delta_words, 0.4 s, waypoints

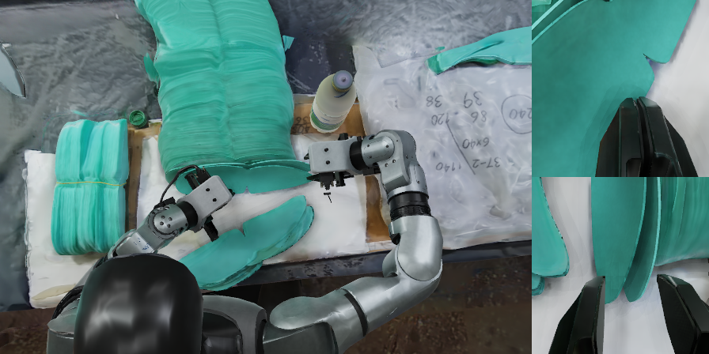R 79 858 144, -68 74 -5, -10 -2 100, 31. L -72 895 98, 62 67 40, 54 0 -84, 0. Camera 909, 0 99 14, 100 0 0

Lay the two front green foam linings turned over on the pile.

R left 8 down 17 away 3 tipnear 1 cw 1 tipright 1 close 1 L right 1 up 1 away 5 tipleft 1
